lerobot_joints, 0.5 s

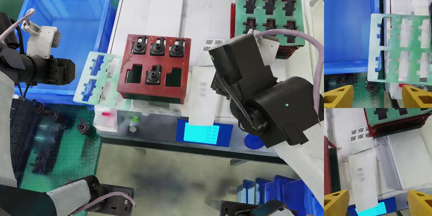R joints 34 76 76 -59 28 39, 306 -115 413, 65 -13 -75, -21 -98 -2, 61. L joints 25 80 73 -57 12 24, 311 343 361, 48 0 -88, -1 -100 -1, 50. Camera 54 6 880, 32 9 -94, 13 -99 -6
{"right_j1.pos": 34.1, "right_j2.pos": 76.0, "right_j3.pos": 76.2, "right_j4.pos": -58.7, "right_j5.pos": 28.3, "right_j6.pos": 39.3, "right_grip.pos": 65, "left_j1.pos": 25.5, "left_j2.pos": 80.2, "left_j3.pos": 73.1, "left_j4.pos": -57.0, "left_j5.pos": 12.1, "left_j6.pos": 23.9, "left_grip.pos": 53}

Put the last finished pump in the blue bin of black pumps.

{"right_j1.pos": 46.7, "right_j2.pos": 87.3, "right_j3.pos": 84.5, "right_j4.pos": -58.8, "right_j5.pos": 34.2, "right_j6.pos": 47.5, "right_grip.pos": 66, "left_j1.pos": 32.6, "left_j2.pos": 84.2, "left_j3.pos": 68.2, "left_j4.pos": -50.6, "left_j5.pos": 17.9, "left_j6.pos": 34.0, "left_grip.pos": 52}
